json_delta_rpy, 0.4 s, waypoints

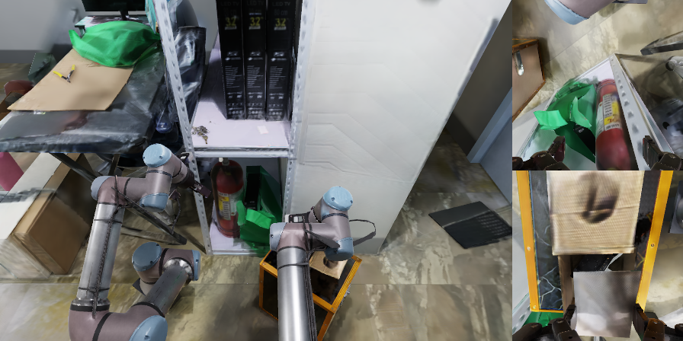R 320 -173 532, -2 31 -95, -100 -5 1, 65. L 258 239 600, 44 0 -90, 0 100 0, 87. Camera -258 -392 1472, 59 41 -70, 58 -82 0

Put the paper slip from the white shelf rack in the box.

{"right": {"position": {"x": -0.5, "y": -1.7, "z": -7.4}, "rotation": {"roll": -0.3, "pitch": -0.5, "yaw": 0.6}, "grip": 0.63}}
